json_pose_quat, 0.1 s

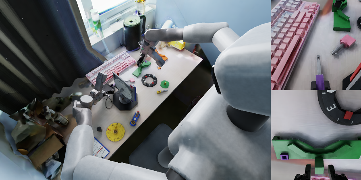R 551 -243 52, 25 4 -97, -13 99 0, 31. L 549 14 31, 24 -84 -50, -96 -27 0, 13. Camera 91 256 798, 37 -36 -85, -69 -72 0
{"right": {"position": [0.551, -0.243, 0.052], "rotation": [0.128, -0.065, 0.990, 0.010], "gripper": 0.031}, "left": {"position": [0.549, 0.014, 0.031], "rotation": [0.302, 0.689, -0.523, 0.401], "gripper": 0.013}}

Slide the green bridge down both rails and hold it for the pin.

{"right": {"position": [0.552, -0.244, 0.048], "rotation": [0.129, -0.064, 0.990, 0.009], "gripper": 0.030}, "left": {"rotation": [0.302, 0.688, -0.523, 0.402], "gripper": 0.000}}
